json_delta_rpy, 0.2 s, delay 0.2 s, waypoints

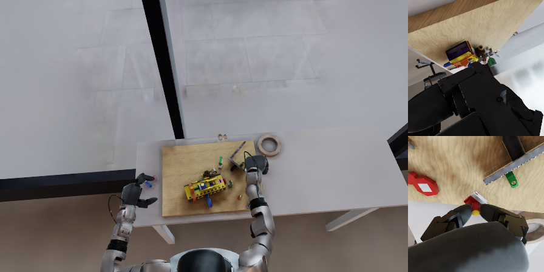R 399 -232 67, 2 -26 -97, 99 15 -2, 11, tips -10 68 124, -10 87 122, -47 34 57. L 310 189 153, 27 -88 -39, 91 10 41, 63, tips 31 40 121, 33 113 127, 51 33 44. Camera -41 -21 1173, 49 0 -87, -3 -100 -2

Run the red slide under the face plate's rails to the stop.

{"right": {"position": {"x": 2.8, "y": 0.3, "z": 5.1}, "rotation": {"roll": 0.1, "pitch": -0.7, "yaw": -0.2}, "grip": 0.00, "thumb": {"thumb_x": 0.0, "thumb_y": -0.2, "thumb_z": 0.1}, "index": {"index_x": -0.2, "index_y": 0.7, "index_z": 0.3}}, "left": {"position": {"x": 0.2, "y": -0.4, "z": 0.4}, "rotation": {"roll": 0.3, "pitch": -0.1, "yaw": -0.2}, "grip": 0.64, "thumb": {"thumb_x": 0.1, "thumb_y": -0.2, "thumb_z": 0.0}, "index": {"index_x": -0.3, "index_y": -1.4, "index_z": 0.0}}}
